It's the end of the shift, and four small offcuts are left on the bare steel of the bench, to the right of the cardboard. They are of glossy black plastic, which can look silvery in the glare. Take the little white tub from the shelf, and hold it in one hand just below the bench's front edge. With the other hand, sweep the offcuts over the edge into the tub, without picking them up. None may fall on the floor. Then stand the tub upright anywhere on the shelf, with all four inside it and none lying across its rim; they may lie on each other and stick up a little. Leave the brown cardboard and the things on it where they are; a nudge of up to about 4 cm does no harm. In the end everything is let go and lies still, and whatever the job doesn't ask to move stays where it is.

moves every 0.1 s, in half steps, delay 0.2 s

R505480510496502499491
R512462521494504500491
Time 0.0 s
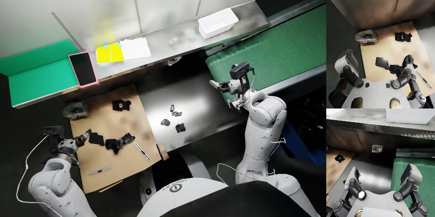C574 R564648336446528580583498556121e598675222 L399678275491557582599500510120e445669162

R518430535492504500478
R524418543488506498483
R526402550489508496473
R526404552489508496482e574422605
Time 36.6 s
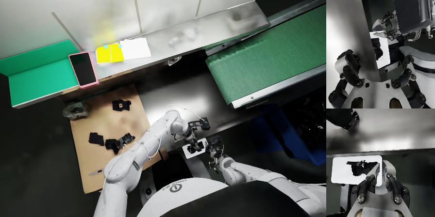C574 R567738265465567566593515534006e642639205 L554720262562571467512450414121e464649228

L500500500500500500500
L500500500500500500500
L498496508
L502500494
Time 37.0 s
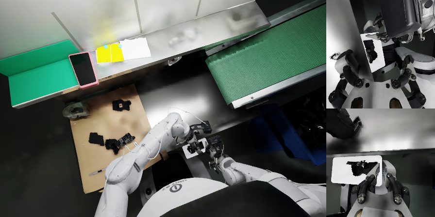C574 R567737265465567566593515534006e642639205 L556720258563569465511447416121e465651227

hold
hold
R510500503 L499486497
R519500506 L500472500
R524500510 L499466510506500502500
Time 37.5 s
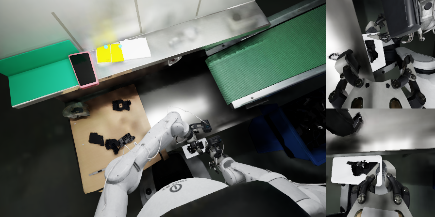C574 R568737265465567566593515534006e642638205 L556719258564568465511446417121e464650227

R527502508 L498468520511500505500
R517502505 L495488536520502510500
R510502501 L494506546526504512500
L499508531517502507500
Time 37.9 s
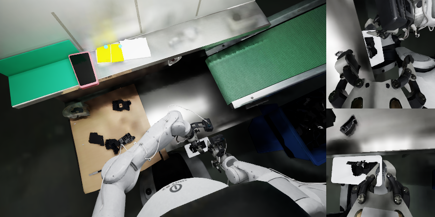C574 R571737266465567566593515534006e643636206 L555714261562572468513450414121e462649228

L499508525513502506500
L496510528516502509500
L497508529516502509500
L500506521513500506500
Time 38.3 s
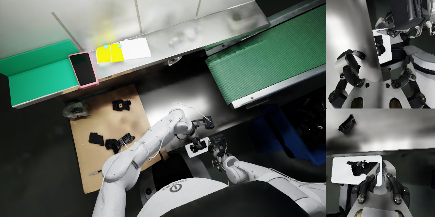C574 R572737266465567566593515534006e643636206 L555716267556579477515463408121e463647230

L500502513508500502500
L499502510506502502500
L498504512507502504500
L498504514507500504500
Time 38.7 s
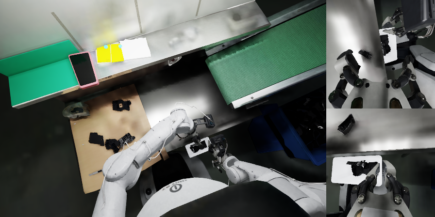C574 R572737266465567566593515534006e643636206 L554717271553583482516470406121e464646231

L500504515507500504500
L497504516509502505500
L501502509506502502500
hold
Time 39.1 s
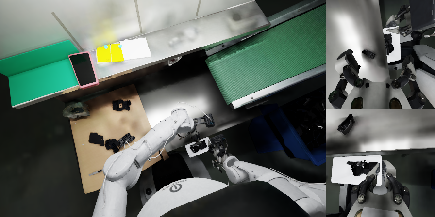C574 R572737266465567566593515534006e643636206 L554718273551585486516475405121e465645232

hold
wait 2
L497520501503500503500
L497540501507500504500
L499546497
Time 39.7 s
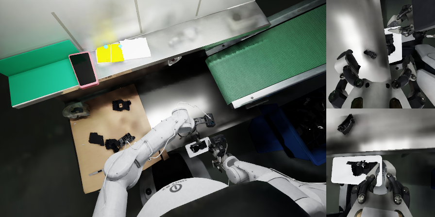C574 R572737266465567566593515534006e643636206 L554719274550586488516477404121e465645232

L500542494
L508522481494500498500
L514504469490500497500
L525492453483500493500
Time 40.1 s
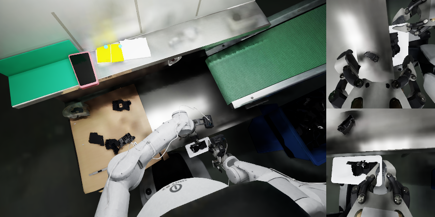C574 R572737266465567566593515534006e643636206 L554726274549587490516480403121e468646231

L531486447478500489500
L532482443471500485500
L535478442467498484500
L529482448465498483500
